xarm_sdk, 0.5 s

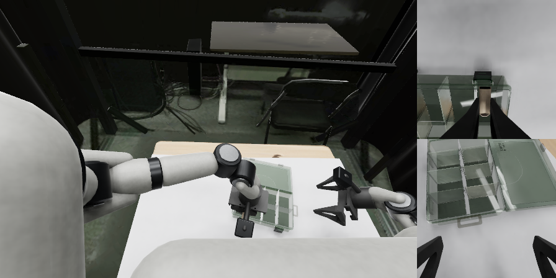R 367 -290 103, 33 68 -66, 90 -43 0, 90. L 337 -59 81, 0 0 -100, 27 96 0, 11. Base. Camera 63 58 685, 69 -1 -72, -1 -100 1
right.set_servo_cartesian([366.7, -290.0, 102.7, -180.0, -48.8, 64.3])
right.set_gripper_position(845)
left.set_servo_cartesian([337.0, -58.6, 81.1, -179.9, 0.3, 164.4])
left.set_gripper_position(104)
base.move(0.0, 0.0, 0.0)

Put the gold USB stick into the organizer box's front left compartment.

right.set_servo_cartesian([366.7, -290.0, 102.5, -180.1, -48.8, 64.3])
right.set_gripper_position(844)
left.set_servo_cartesian([337.0, -58.5, 80.9, -179.9, 0.3, 164.4])
left.set_gripper_position(58)
base.move(25.1, 0.0, 0.0)
